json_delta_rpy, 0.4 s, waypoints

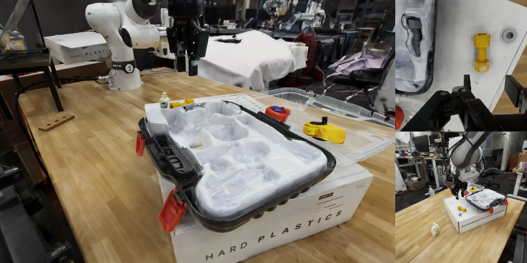R 569 -26 218, 0 0 -100, 24 97 0, 44. Camera 196 -368 330, 67 55 -50, 64 -77 0

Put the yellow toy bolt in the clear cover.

{"arm": {"position": {"x": 8.0, "y": 3.6, "z": -86.0}, "rotation": {"roll": 0.5, "pitch": 0.2, "yaw": 1.1}, "grip": 0.53}}
